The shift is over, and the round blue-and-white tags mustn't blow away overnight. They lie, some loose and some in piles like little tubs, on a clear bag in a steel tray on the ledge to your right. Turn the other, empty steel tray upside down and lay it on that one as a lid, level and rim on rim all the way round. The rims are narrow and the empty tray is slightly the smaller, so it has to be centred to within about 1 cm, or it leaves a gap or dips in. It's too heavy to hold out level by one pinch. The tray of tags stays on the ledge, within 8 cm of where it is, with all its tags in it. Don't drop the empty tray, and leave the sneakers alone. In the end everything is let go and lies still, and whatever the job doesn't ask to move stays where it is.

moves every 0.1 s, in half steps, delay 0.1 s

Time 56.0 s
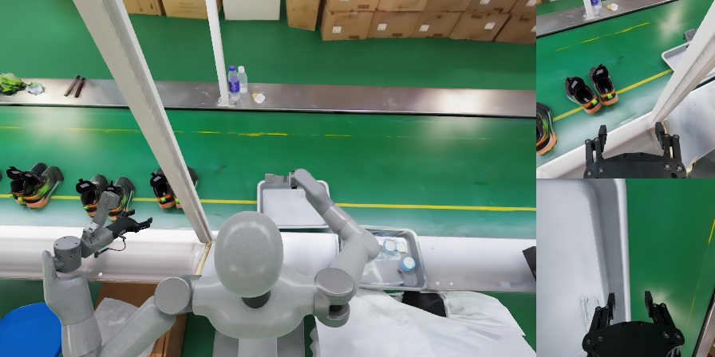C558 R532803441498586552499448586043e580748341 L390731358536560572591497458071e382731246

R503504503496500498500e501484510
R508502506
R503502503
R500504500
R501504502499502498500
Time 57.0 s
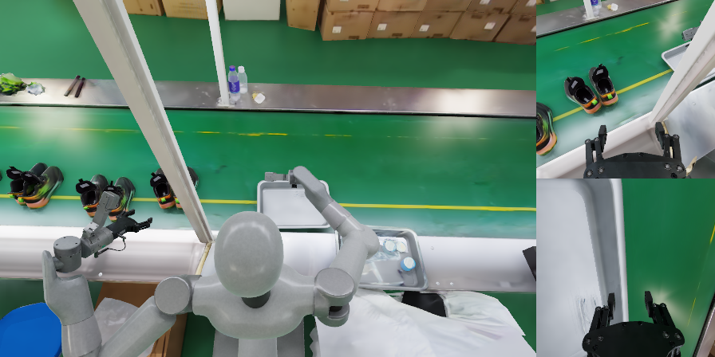C558 R532803442499586550499450586043e580746343 L390731358536560572591497458071e382731246

hold
hold
hold
hold
hold
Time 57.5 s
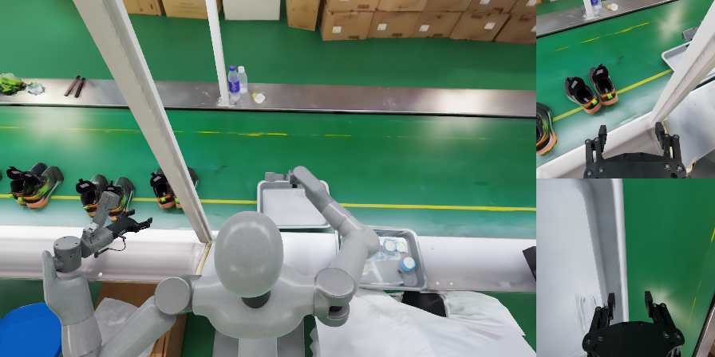C558 R533804442499586550499450586043e580745344 L390731358536560572591497458071e382731246

hold
R500512503490500501500
R500524503480500499500
R497524505479500500500
R495524507482500500500
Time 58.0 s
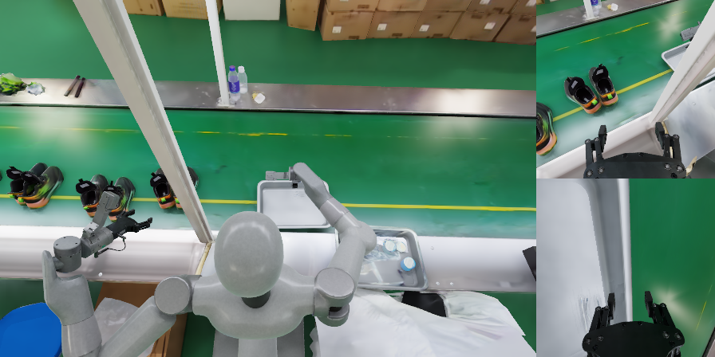C558 R533806442500590544499456590043e577744346 L390731358536560572591497458071e382731246

R500526506482500500500
R497528503482500500500
R498524504486502499500e460478524
R496522501486500499500e462478523
R502518506490498498500
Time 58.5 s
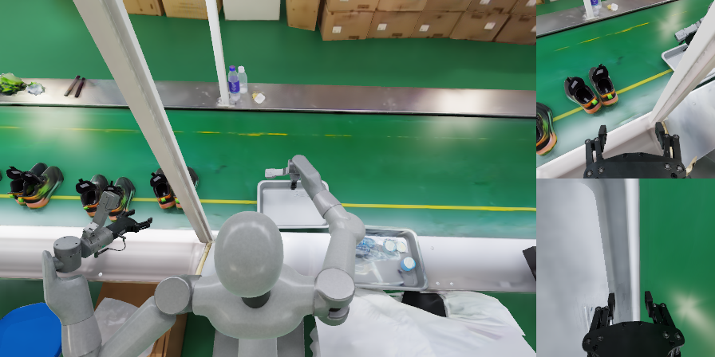C558 R533814443499596527500473596043e566740352 L390731358536560572591497458071e382731246

R497518503492500499500
R497516500492500499500
R496510501494500500500
R497504500497500500460
R496502498498500501460
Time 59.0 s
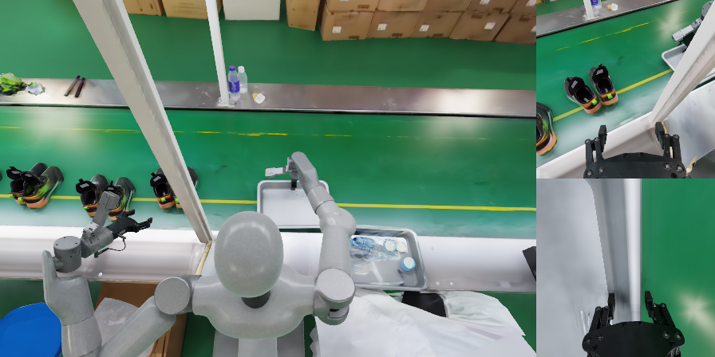C558 R533818444500598521500479598037e558738355 L390731358536560572591497458071e382731246

R497498503500500500469
R497500503500500500470
R497498503501498502470
R497494503506498500490
R497490503507500499490
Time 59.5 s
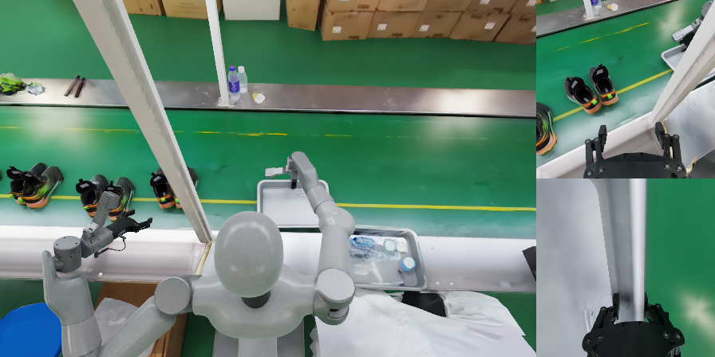C558 R533818444500598520500480598030e558738355 L390731358536560572591497458071e382731246

R497484503508500501490e531492496
R497478505511498501490e537490494
R498472504513498499490
R500470503516498500490
R500470503516498500490
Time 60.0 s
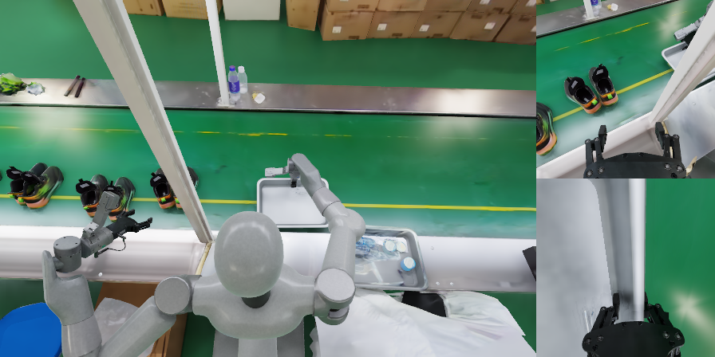C558 R533813444500596529500471596030e567737353 L390731358536560572591497458071e382731246

R501470504516500500490
R501470504516500500490
R501470504516498500490
R500470506516498500490
R501470504516500500490
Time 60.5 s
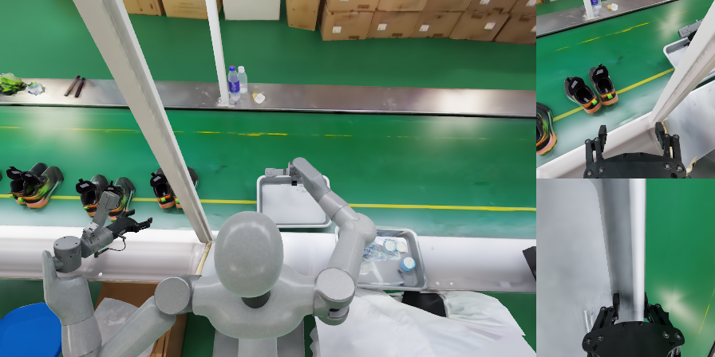C558 R533805445500591541500459591030e576738349 L390731358536560572591497458071e382731246

R500470503516500500490e526492488
R500470503516500500490e526492488
R500468503517498498490
R500468503517498498490
R501470504516500500490
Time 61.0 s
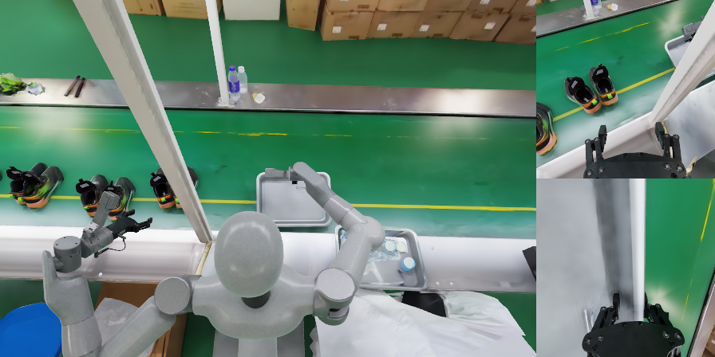C558 R532799445500585552500448585030e581737347 L390731358536560572591497458071e382731246

R501468504517500501490
R500468503517500501490
R501470502516500500490
R498468501517498498490
R500466503518498500490
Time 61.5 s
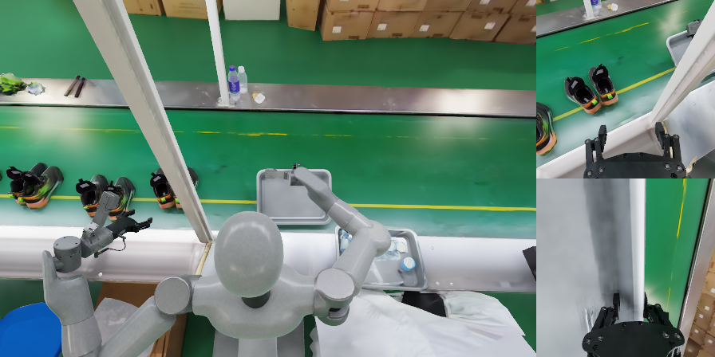C558 R533791445500577564500436577029e586738343 L390731358536560572591497458071e382731246

R501468502518500500490
R501468502518500500490
R498468501520500501490
R500470500521500500490
R497470497521500500490
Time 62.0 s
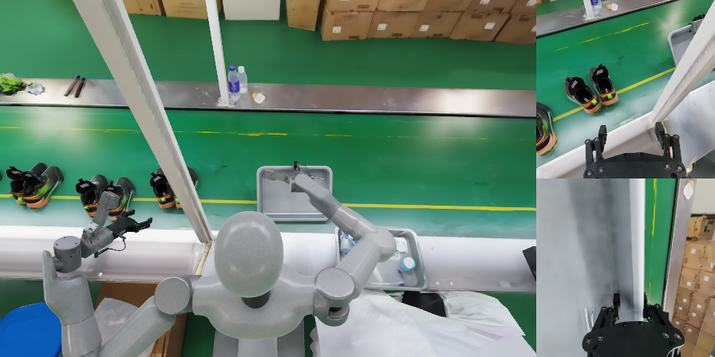C558 R533783446500564576500424564029e590739339 L390731358536560572591497458071e382731246

R499470496520500501490
R500470497518498500490
R500470497518500500490
R502468499518500500490e505522482
R500468497518500500490e504522480
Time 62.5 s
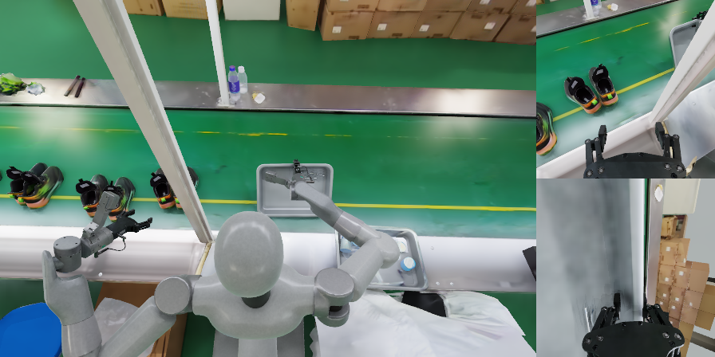C558 R533775445500550587500413550027e593742334 L390731358536560572591497458071e382731246

R499470496517500501490
R497470497517500501490
R500466497517500501490
R500464497517500501490
R500464497518500500490
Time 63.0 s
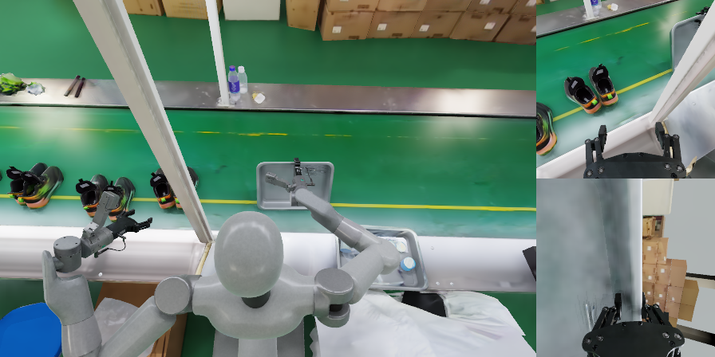C558 R533768444500537593500407537025e594746331 L390731358536560572591497458071e382731246

R500464497516498500490
R502464496514500501490
R504460499516500500490e501516486
R506460498516500500490e502516485
R507464496513500502479
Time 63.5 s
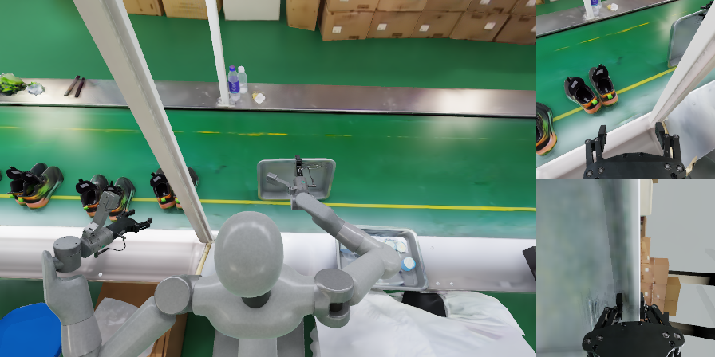C558 R534761443500525597499403525020e595748328 L390731358536560572591497458071e382731246

R507464496511500501481
R510460496511500501482
R513458497510500499483
R513458497508500501486
R513460497508498501486
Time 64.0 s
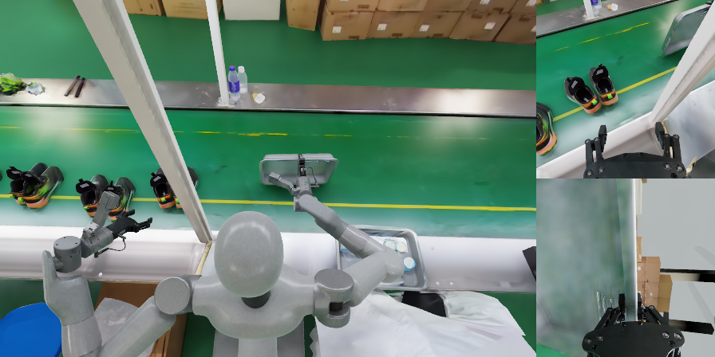C558 R536756442500519598500402519014e597748325 L390731358536560572591497458071e382731246

R514456498508498501486e508502485
R519460497508500501490e508502485
R513466497507500502490
R506472498
R502478499
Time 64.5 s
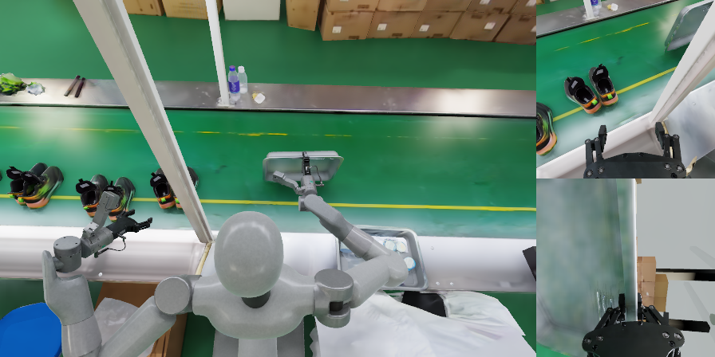C558 R540750441500516599500401516014e600747322 L390731358536560572591497458071e382731246

R500480500
R498482501
R498482501
R498482501
R498482501
R498486501
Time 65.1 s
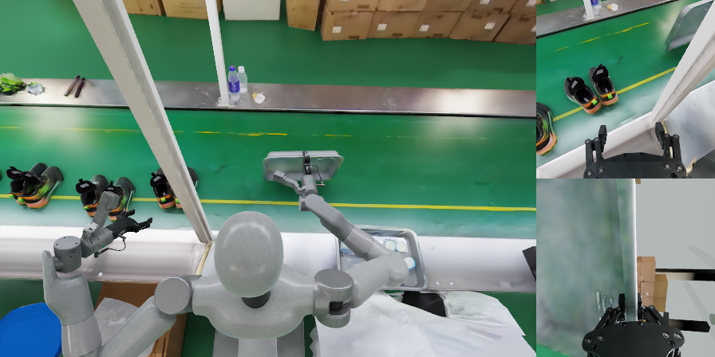C558 R540749441499516599500401516014e600747322 L390731358536560572591497458071e382731246

R498490501
R500494500
R500496500
hold
hold
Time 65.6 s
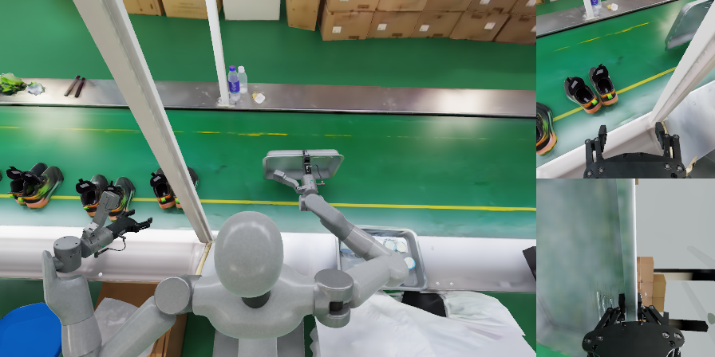C558 R540747441499514599500401514014e600747322 L390731358536560572591497458071e382731246

hold
R506500498500502500490
R512500495500506500490
R520500490500510500490
R522504486499510498490
R522506486499510498490
R525506486497510500490
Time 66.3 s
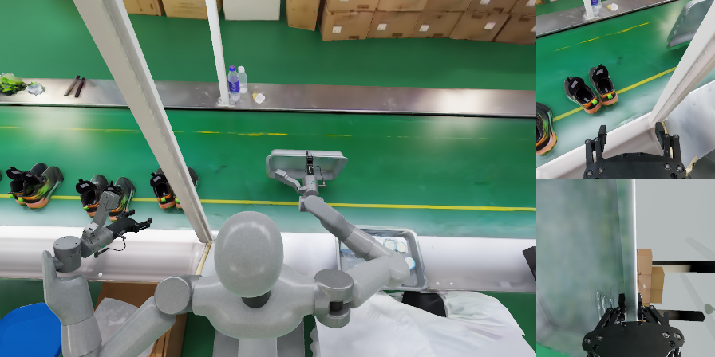C558 R545746439506513599501401513014e601747321 L390731358536560572591497458071e382731246

R525506486497508500490e501512486
R525504486499508498490e500516484
R525504486498508501490
R523506487498506501490
R528504489500506500490
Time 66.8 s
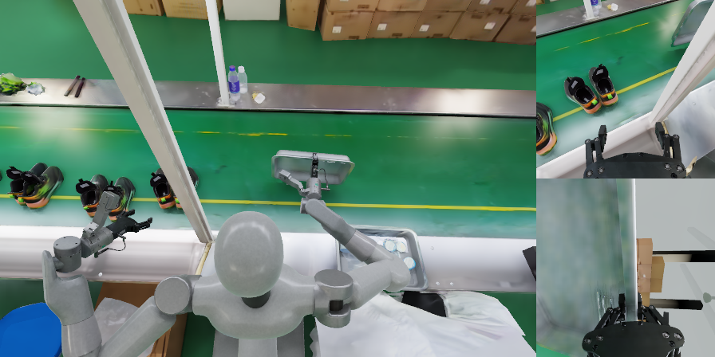C558 R551746436514514598502401513014e602748318 L390731358536560572591497458071e382731246

R528504489500508500490
R528502486498506501490
R526500488498504501490e504512478
R529500488500506500490e501516477
R526506488
